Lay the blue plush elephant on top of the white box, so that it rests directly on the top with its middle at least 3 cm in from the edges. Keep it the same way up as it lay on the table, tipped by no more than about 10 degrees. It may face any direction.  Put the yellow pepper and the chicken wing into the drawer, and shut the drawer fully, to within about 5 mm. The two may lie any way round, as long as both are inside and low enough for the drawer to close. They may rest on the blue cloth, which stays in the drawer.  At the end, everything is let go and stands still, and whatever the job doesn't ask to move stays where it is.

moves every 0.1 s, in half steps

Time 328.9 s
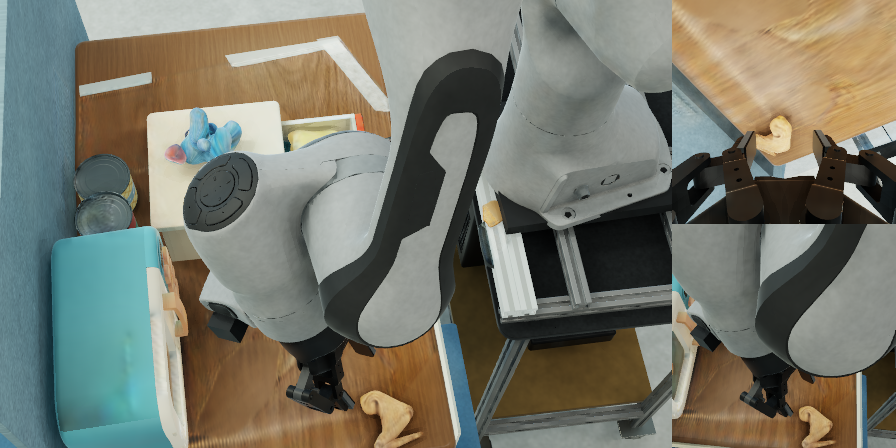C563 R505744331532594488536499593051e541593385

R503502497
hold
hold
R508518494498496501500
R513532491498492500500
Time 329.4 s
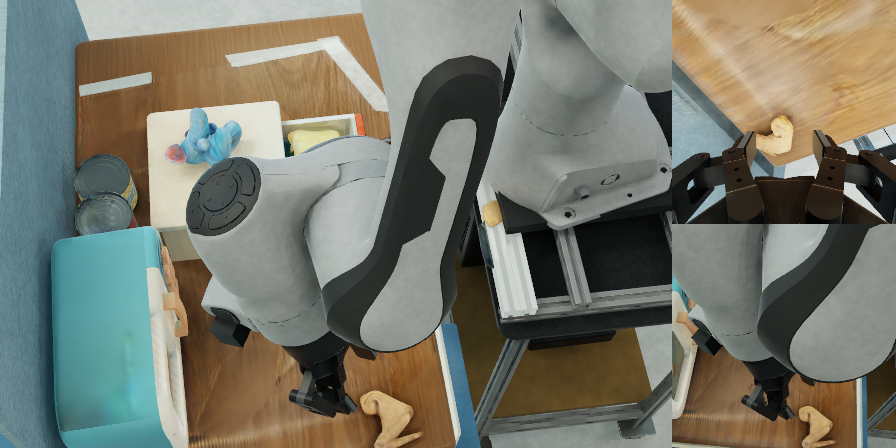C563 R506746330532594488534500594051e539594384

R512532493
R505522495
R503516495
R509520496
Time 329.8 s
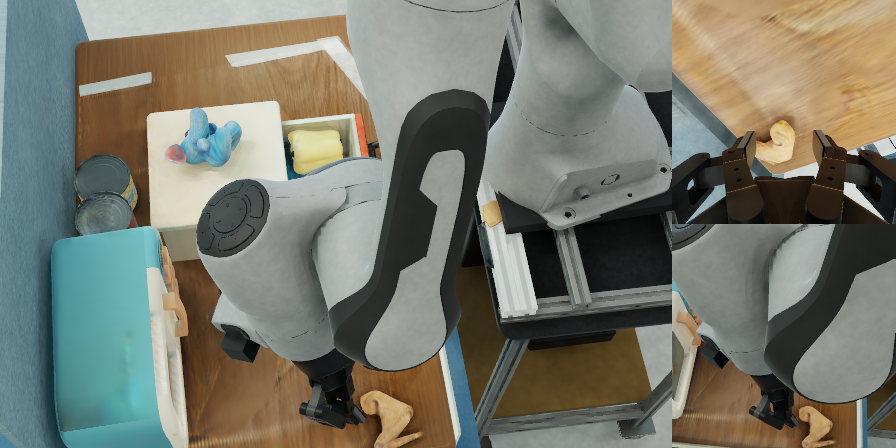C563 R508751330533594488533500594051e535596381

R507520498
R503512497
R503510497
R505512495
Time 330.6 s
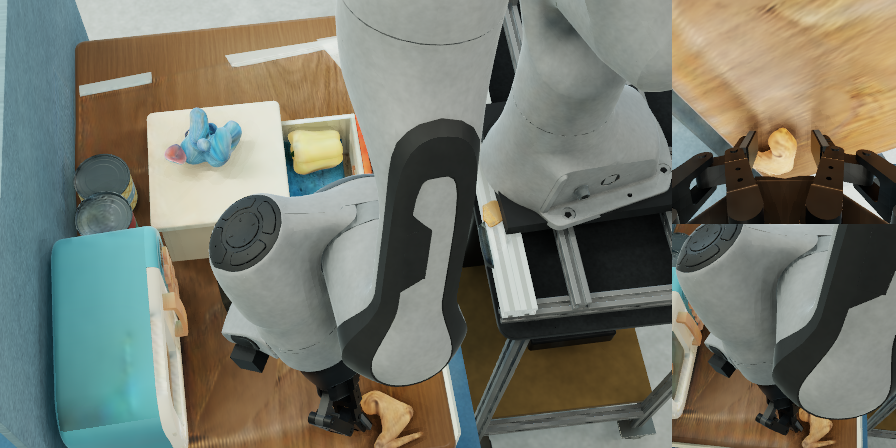C563 R510756329532594489532500595043e531599378

R502500499500500500460
R502500500500500500461
R500500500500500500471
R500500500500500500478
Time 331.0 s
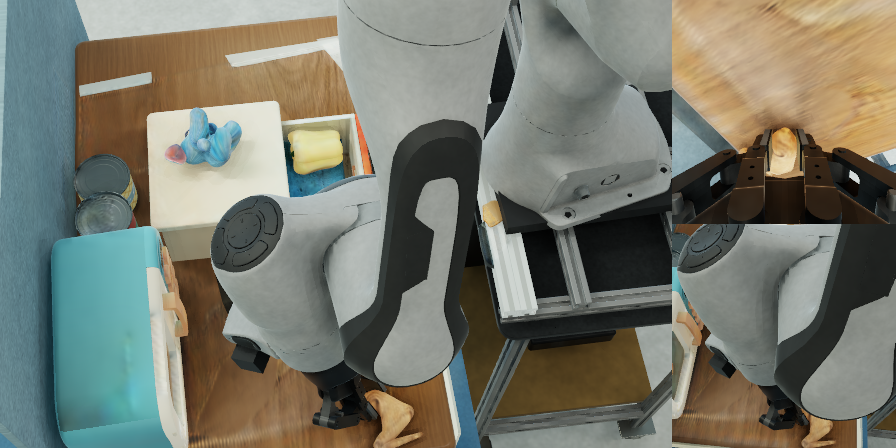C563 R510756329532594488533500595021e532598378

R500500500500500500479
R500500500500500500479
R496486509
R492472517
R490456535504506499490
R490452543507512498490
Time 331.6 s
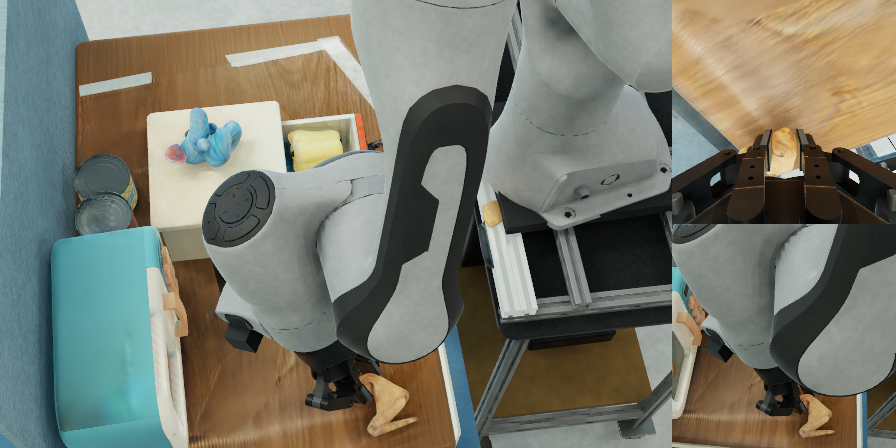C563 R508750333532594489536499593021e537595382

R492458543513522497490
R493466537517530498490
R494470535519532498490
R495470538517532498490
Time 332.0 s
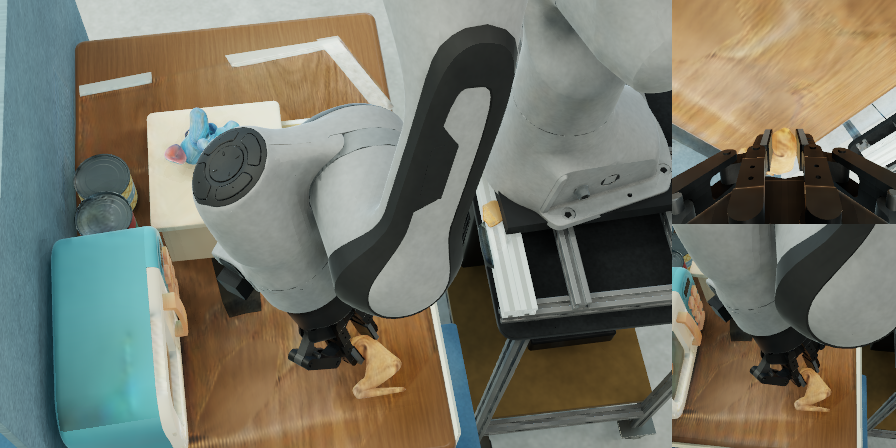C563 R507743341532594493556487582021e545592388

R493468539516530500490
R493468539518530500490
R495470538518532500490
R495470540516532500490
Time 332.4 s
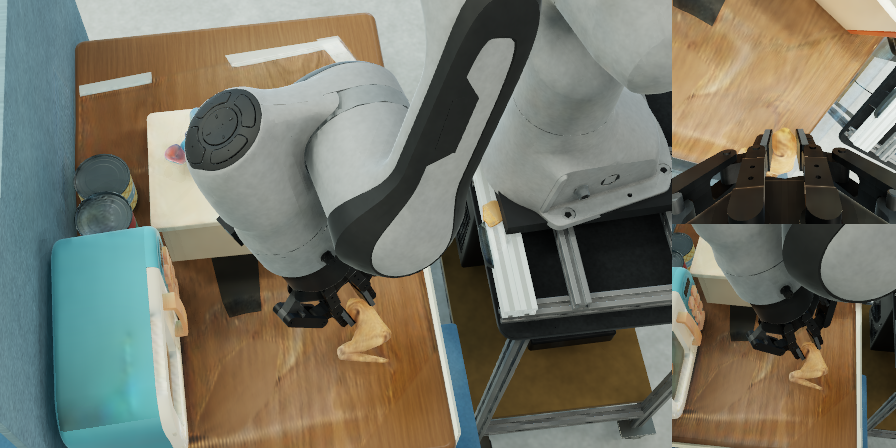C563 R505737349531595497574478564021e553590393

R494472542516532500490
R494472542518532500490
R493474539518530500490
R494474542516530502490
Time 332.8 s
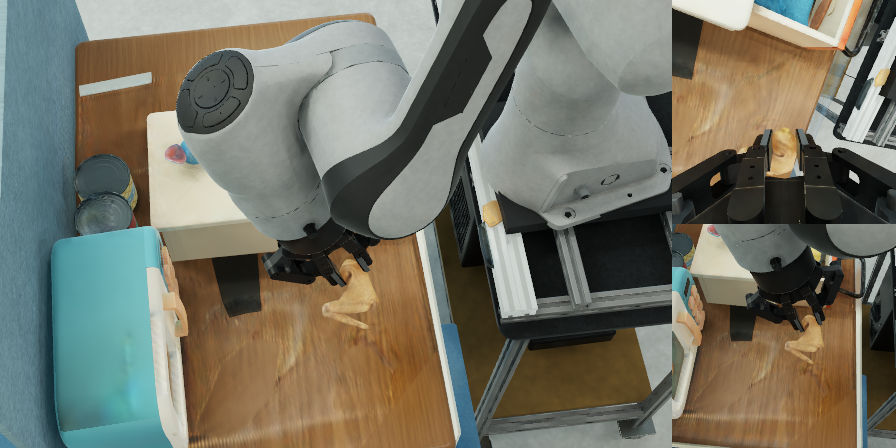C563 R504731357531595501587471541021e560589397

R494474542516532502490
R496474544518532502490
R494476542518532502490
R494478542518532504490
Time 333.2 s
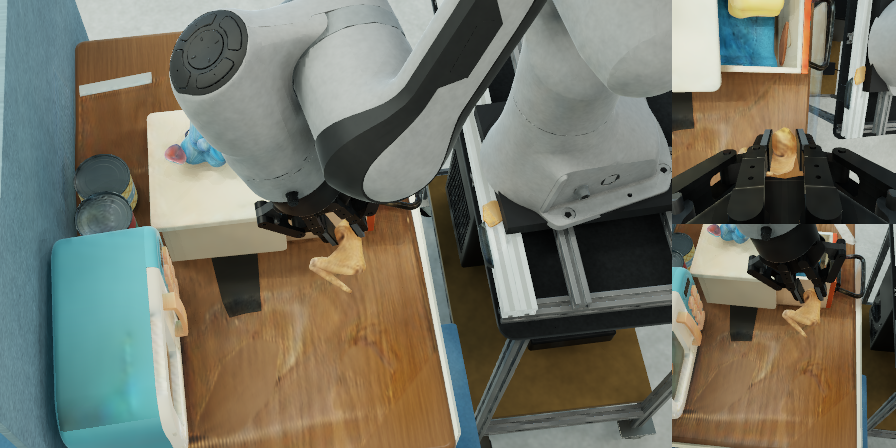C563 R502726366530595506594469514021e567589399

R494480544518532504490
R495480546518530504490
R493482546516530504490
R495484546518532504490
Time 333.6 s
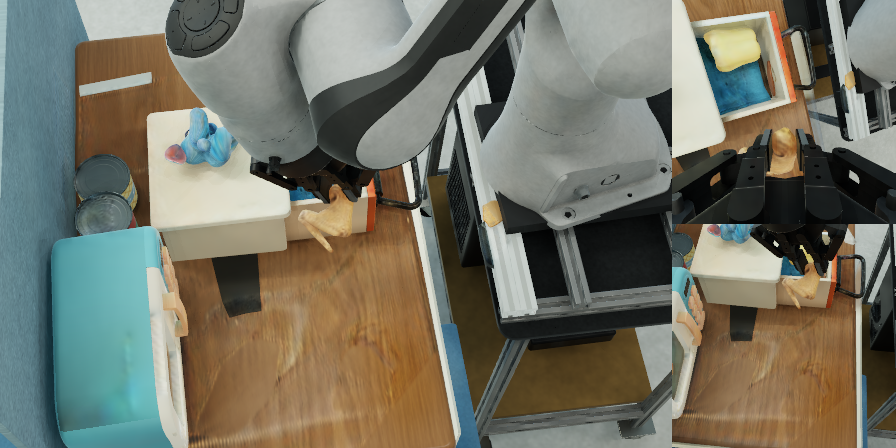C563 R501723375529595510595472487021e572590399

R495490546518532504490
R495492546517532506490
R495496528509518504490
R498500524509514504490
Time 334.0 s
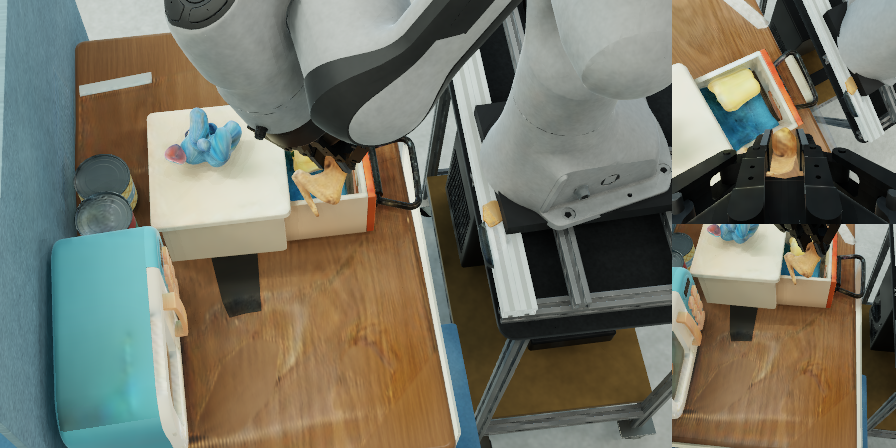C563 R500722383528595513591477467021e575590399

R498504524510520502490
R495506532510518502490
R495504519505510503490
R498508510505508503490
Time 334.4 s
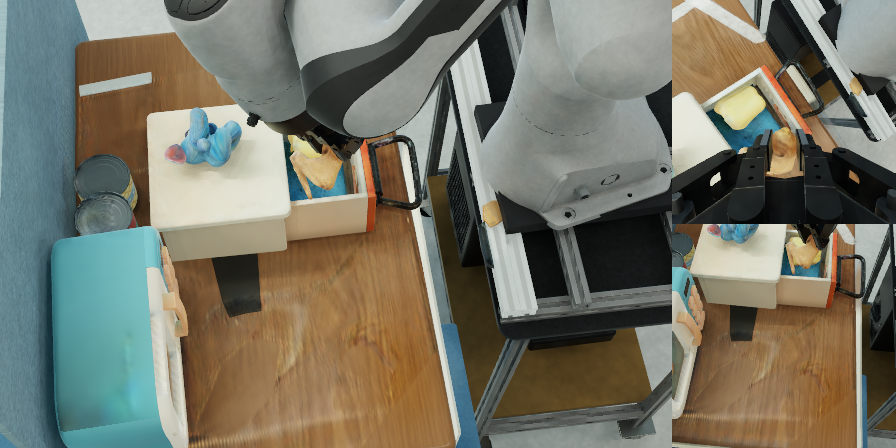C563 R500723387528595515588481456021e575590398

R500510508505510503490
R497512512506510501490
R495512511506510501490
R495510511506510501490
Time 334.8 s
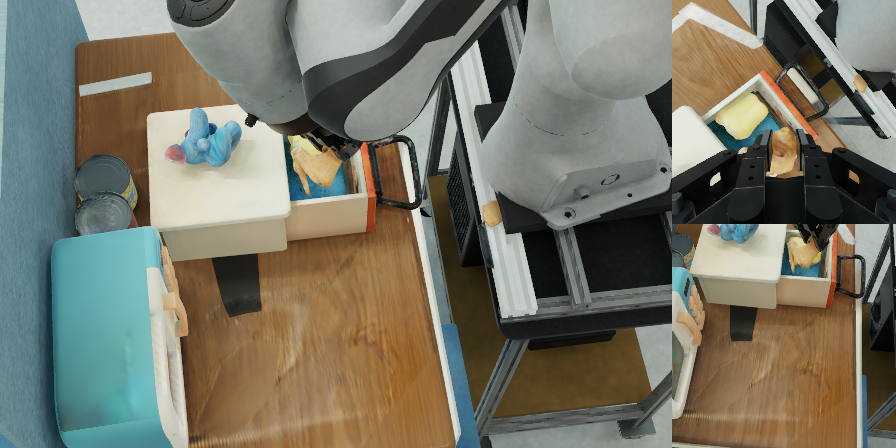C563 R500725389528594517584484448021e573590397

R495508511505510503490
R498506508503506503490
R499504504
hold
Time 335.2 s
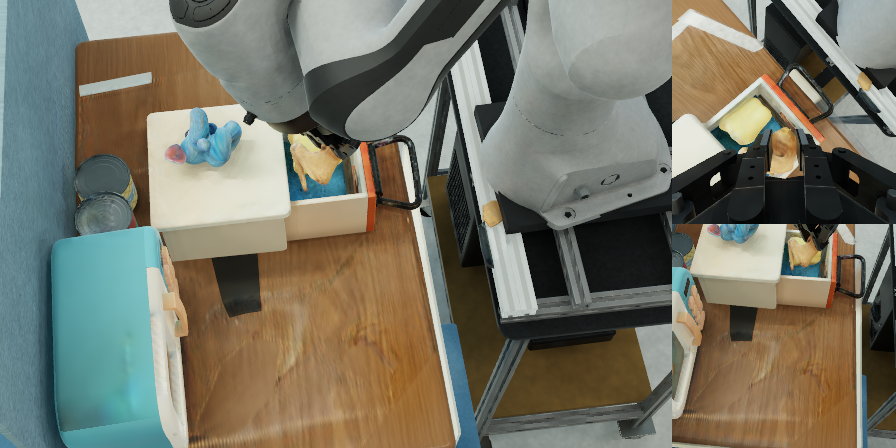C563 R499726391528594517582486445021e571590396

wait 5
R500514498
R499528498502502500490
R499538498
R498532500
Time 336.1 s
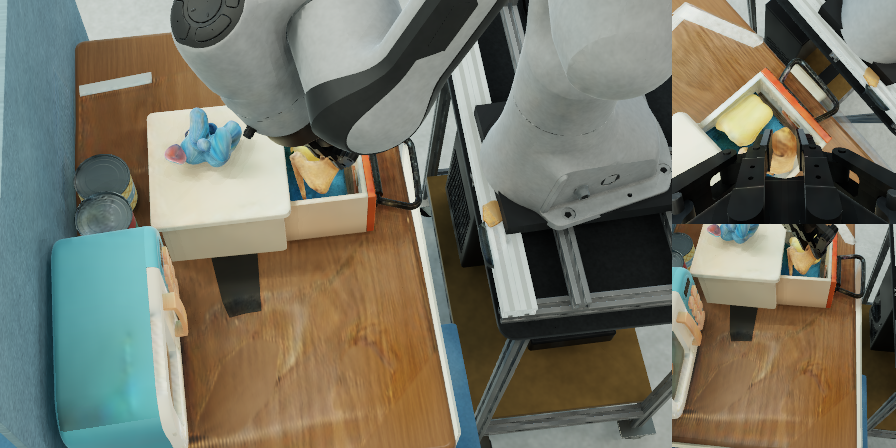C563 R499731390528594518582486444021e566589396

R498520500
R500516500
R500516500
R500516500
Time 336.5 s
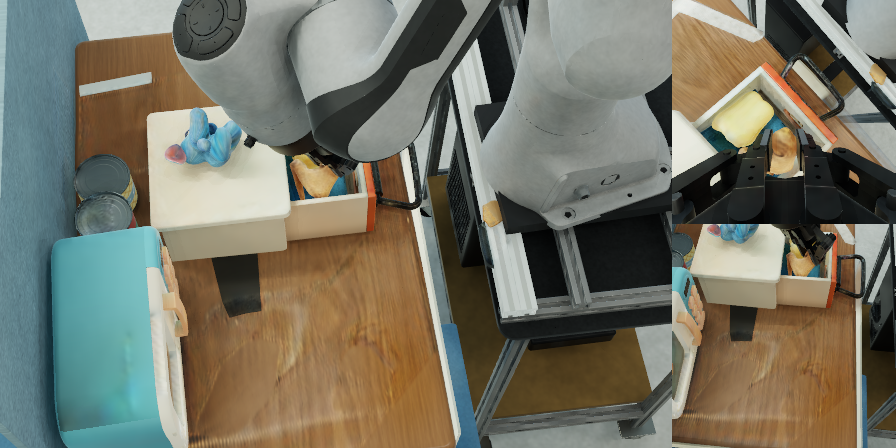C563 R499735390528594518582487444021e561589396

R498514500
R500512500
R500514500
R500510500
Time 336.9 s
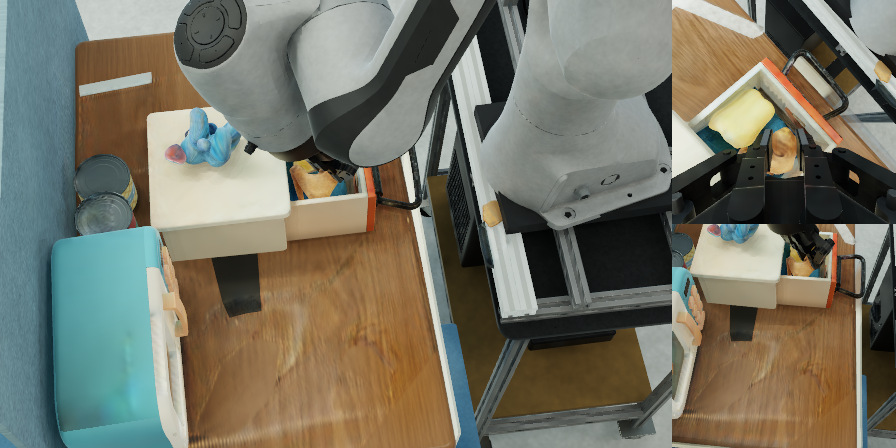C563 R499737390528594518582487444021e558589396

R500506500500500500514
R500500500500500500512
R500500500500500500512
R500500500500500500506
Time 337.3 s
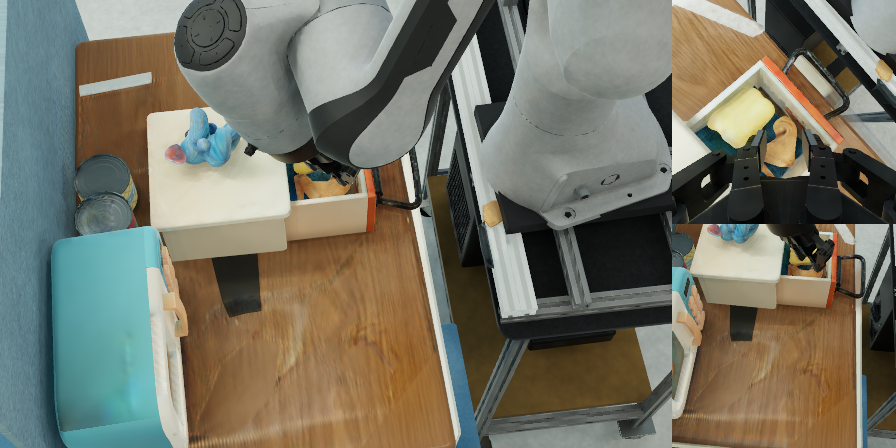C563 R499738390528594518582487444033e557589396

hold
hold
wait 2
R505486503
R513470505
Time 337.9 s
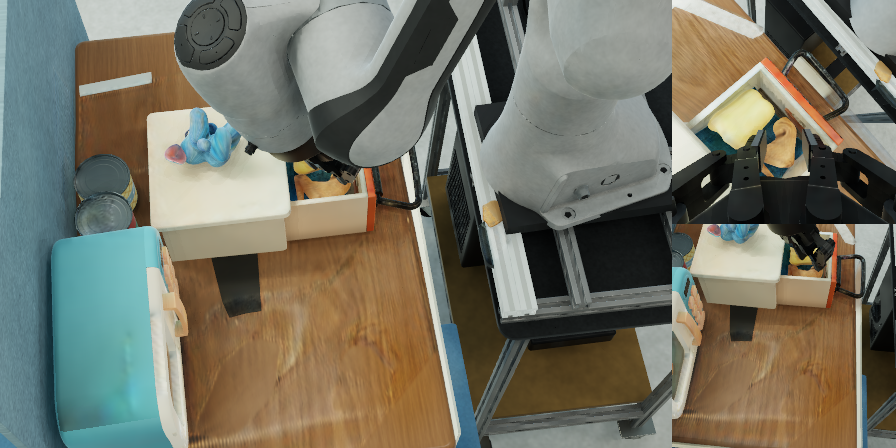C563 R499736390528594518582487444033e559589396

R531460509502512499500
R545464511505526495500
R552480515506532493500
R550490514505532495500
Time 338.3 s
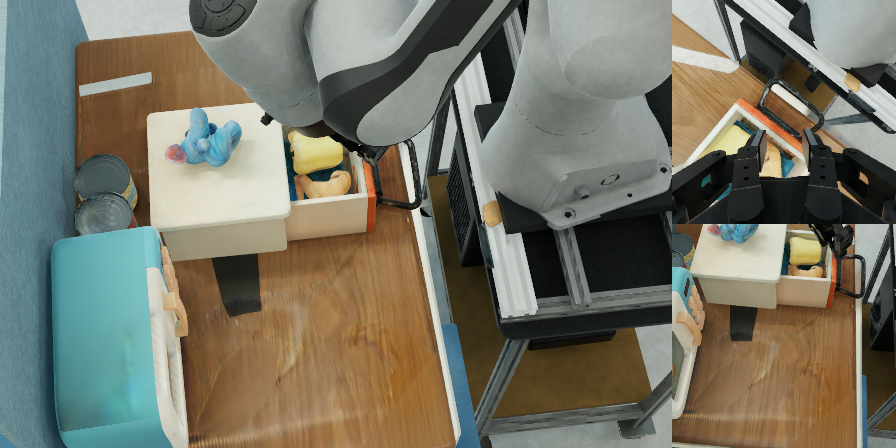C563 R508730393535592516569487429033e572590396

R552504515506532493500
R553512513508530494500
R545522511508530492500
R541528510511530490500
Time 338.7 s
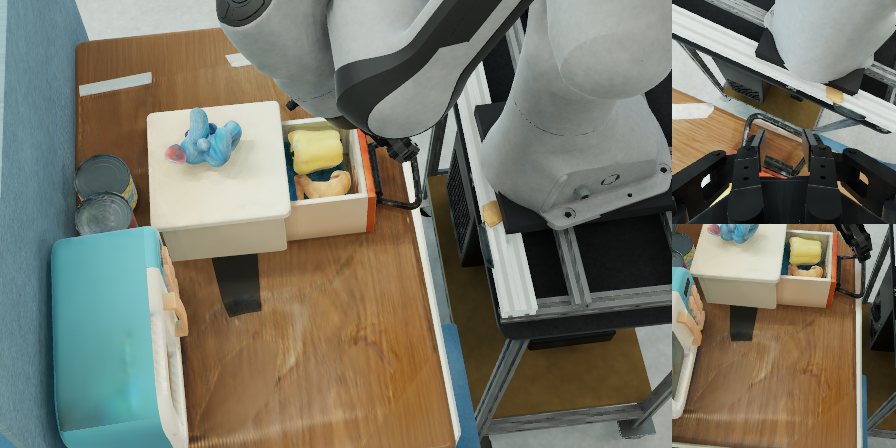C563 R519733396543589513549489414033e573590395

R535536506511530490500
R530540505510528492500
R518526502505516495500
R512524501505514497500
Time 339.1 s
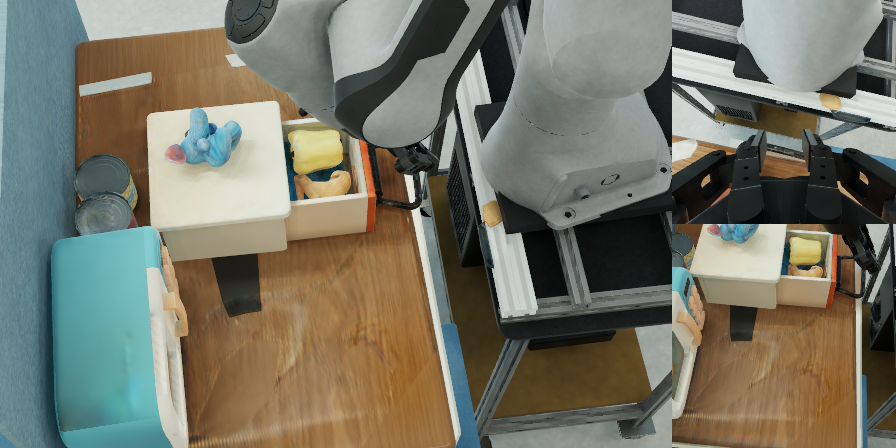C563 R525740397550586511534491406033e563589395

R510524502509518498500
R514528503507516496500
R510522502505510497500
R504514501504508499500
